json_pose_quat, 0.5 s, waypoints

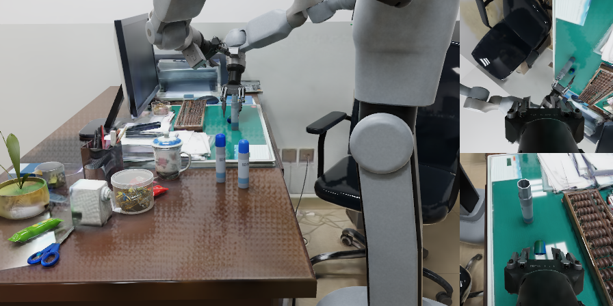R 571 -344 46, -9 49 -86, 98 19 1, 48. L 486 -85 290, -10 -92 -37, 78 16 -61, 46. Camera -62 1186 488, 36 -87 -34, -92 -38 -1
{"right": {"position": [0.571, -0.344, 0.046], "rotation": [0.198, -0.613, -0.746, -0.169], "gripper": 0.048}, "left": {"position": [0.486, -0.085, 0.290], "rotation": [0.206, 0.383, 0.735, -0.520], "gripper": 0.046}}

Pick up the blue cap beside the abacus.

{"right": {"position": [0.569, -0.339, 0.032], "rotation": [0.199, -0.613, -0.746, -0.167], "gripper": 0.000}}
